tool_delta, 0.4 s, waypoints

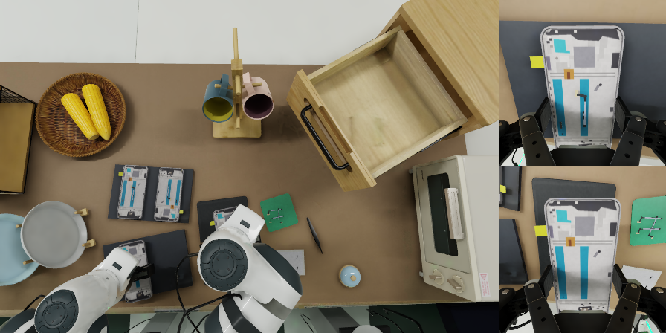R -22 744 -77, 0 100 0, 98 0 19, 76. L -304 839 -173, 0 100 0, 98 0 21, 76. Camera 873, 3 99 16, 100 -3 0

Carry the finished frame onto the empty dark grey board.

R495477583500500508484 L505498509500500503484
